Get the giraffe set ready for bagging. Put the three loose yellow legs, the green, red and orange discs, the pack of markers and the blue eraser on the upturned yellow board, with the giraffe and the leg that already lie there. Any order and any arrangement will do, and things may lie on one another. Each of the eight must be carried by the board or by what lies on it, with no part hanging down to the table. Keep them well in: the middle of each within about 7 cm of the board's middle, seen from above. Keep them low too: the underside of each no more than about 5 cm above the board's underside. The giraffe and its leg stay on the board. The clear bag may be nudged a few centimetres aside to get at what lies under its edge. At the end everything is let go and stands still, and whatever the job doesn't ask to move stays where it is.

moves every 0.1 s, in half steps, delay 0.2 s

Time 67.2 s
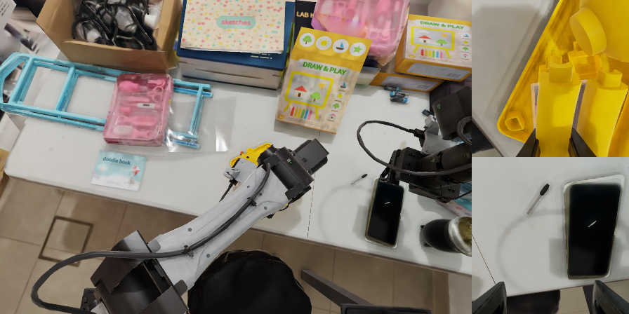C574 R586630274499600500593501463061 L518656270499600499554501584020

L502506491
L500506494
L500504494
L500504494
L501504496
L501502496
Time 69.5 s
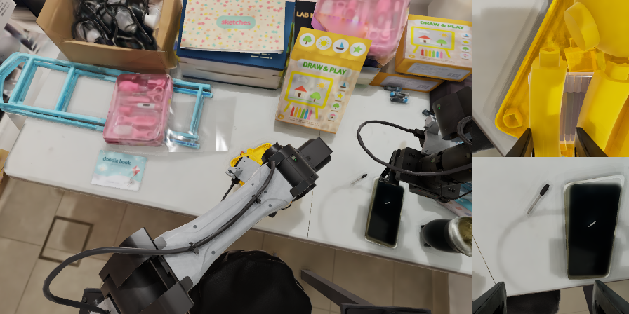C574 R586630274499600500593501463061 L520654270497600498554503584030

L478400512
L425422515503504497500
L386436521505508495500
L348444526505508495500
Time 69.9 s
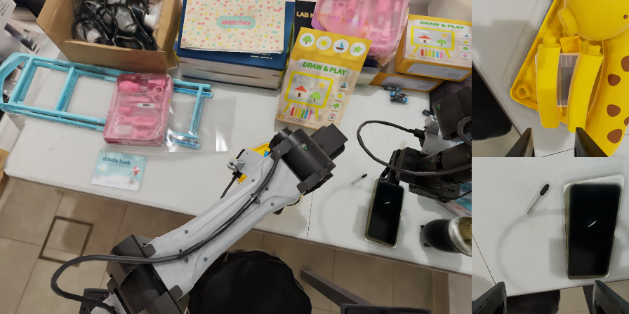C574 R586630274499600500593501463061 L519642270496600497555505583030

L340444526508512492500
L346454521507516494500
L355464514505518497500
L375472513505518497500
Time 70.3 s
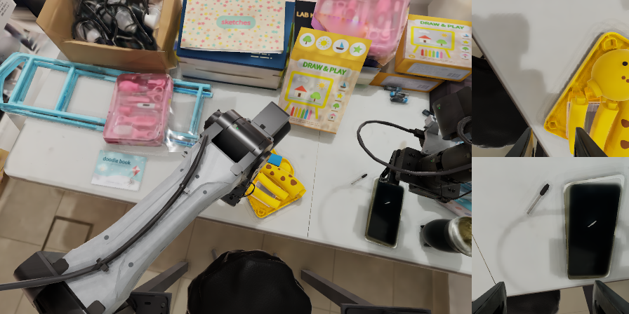C574 R586630274499600500593501463061 L496636274497600496556505582030

L389474510505516497500
L415476507507514496500
L431476505507512496500
L457480503508510498500
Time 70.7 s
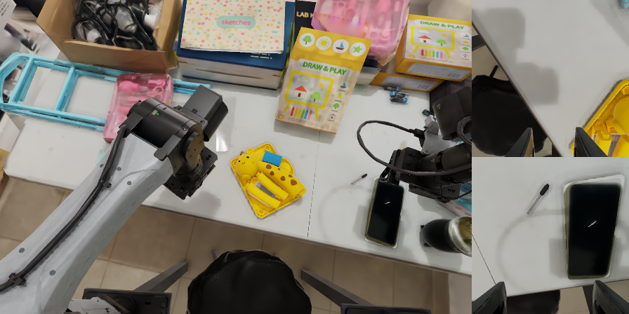C574 R586630274499600500593501463061 L476633276498600495560506580030

L475482500506506499500
L487484497506504499500
L487484497506500499500
L487484497506498499500
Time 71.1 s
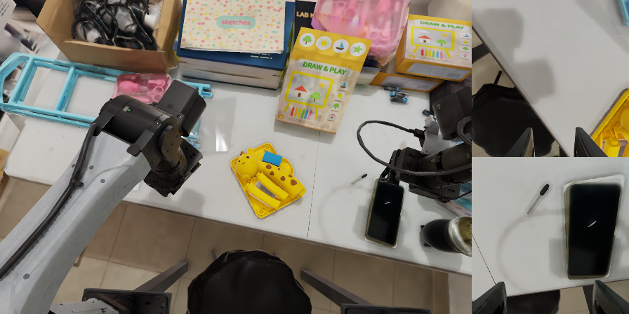C574 R586630274499600500593501463061 L470633277498600495564505577030

L487484497506498499500
L489486499506498499500
L492492500
L496498501
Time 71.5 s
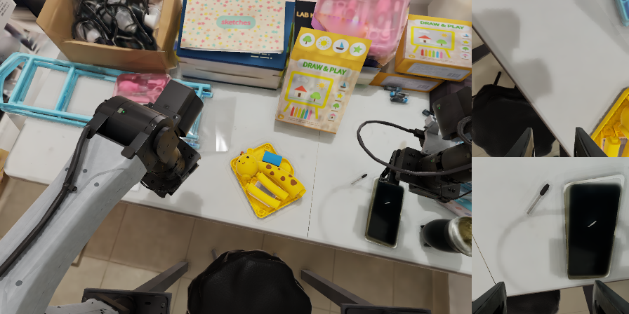C574 R586630274499600500593501463061 L470631277499600497564503577030

hold
hold
hold
hold
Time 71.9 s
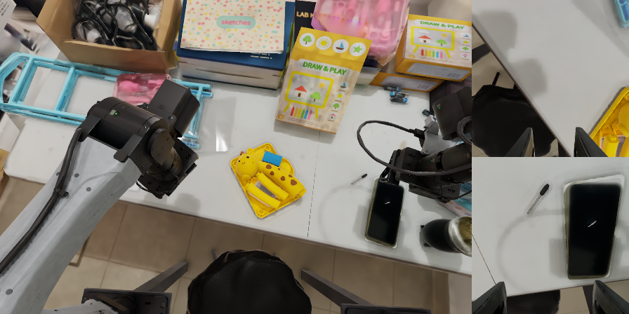C574 R586630274499600500593501463061 L469630277499600498564502577030

hold
hold
hold
hold
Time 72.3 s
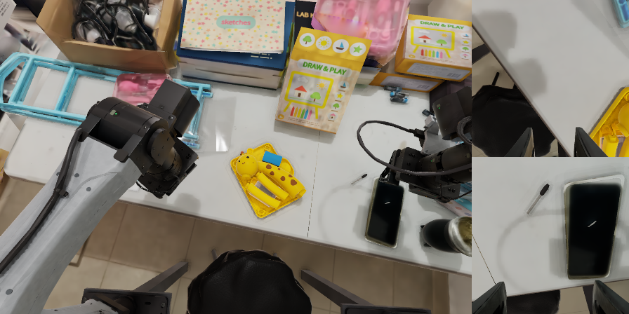C574 R586630274499600500593501463061 L469630277499600498564502577030

hold
hold
hold
hold
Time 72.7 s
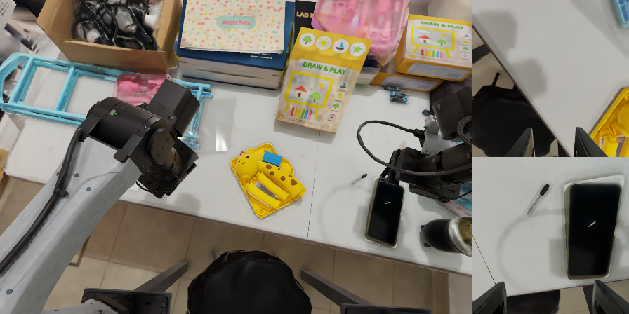C574 R586630274499600500593501463061 L469630277499600498564502577030

hold
hold
hold
hold
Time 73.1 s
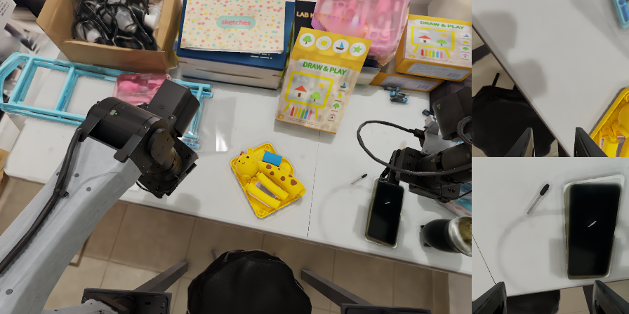C574 R586630274499600500593501463061 L469630277499600498564502577030

done
